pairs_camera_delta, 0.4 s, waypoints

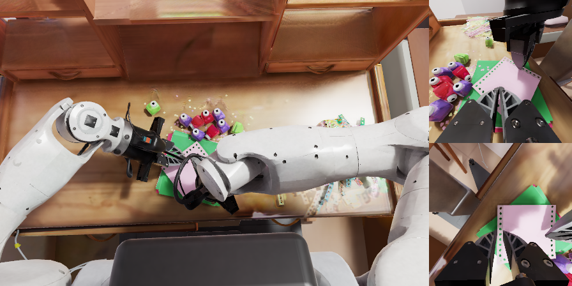R -12 110 805, -18 30 94, -60 -79 14, 10. L -79 41 814, 73 33 60, -25 94 -22, 0. Camera 832, 0 -23 -97

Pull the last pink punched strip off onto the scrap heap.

R: position x=-13 y=+12 z=-2 rotation rx=-0.7 ry=+3.5 rz=+16.3 grip=-3 | L: position x=+5 y=+7 z=+0 rotation rx=-0.1 ry=-0.1 rz=+0.1
